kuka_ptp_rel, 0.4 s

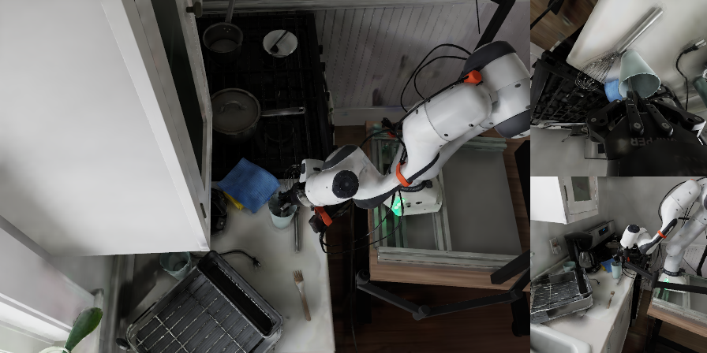R joints -12 -27 43 -163 -25 155 91, 393 136 142, 43 -28 -86, 61 79 4, 11. Camera 399 749 1418, 4 -47 -88, -100 -7 0

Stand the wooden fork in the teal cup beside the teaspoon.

PTP_REL {A1 0.29, A2 0.11, A3 -0.44, A4 -0.02, A5 -0.72, A6 0.13, A7 0.71}
GRIP(21.4)
